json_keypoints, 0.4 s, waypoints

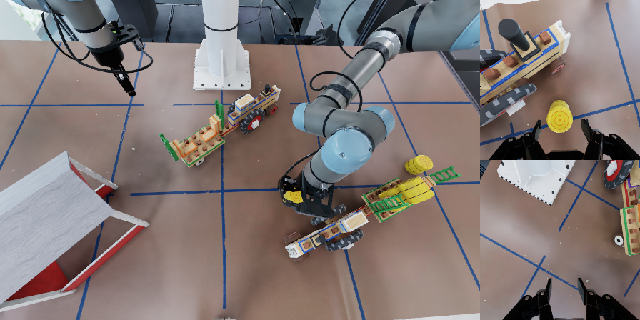R 273 -317 170, 0 0 -100, 87 49 0, 55. L 642 230 78, 0 -1 -100, -25 -97 1, 84. Camera 803 5 700, -42 7 -90, 6 100 5
{"right": {"points": [273.2, -316.9, 290.5, 240.1, -335.0, 170.5, 305.8, -298.5, 170.4]}, "left": {"points": [641.8, 230.8, 197.9, 629.2, 179.7, 78.2, 655.0, 280.2, 77.6]}}

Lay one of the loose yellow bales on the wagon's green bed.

{"right": {"points": [273.4, -317.4, 290.4, 240.1, -335.7, 170.5, 306.2, -298.9, 170.4]}, "left": {"points": [640.0, 233.9, 150.5, 629.2, 191.7, 30.9, 652.1, 273.9, 30.2]}}
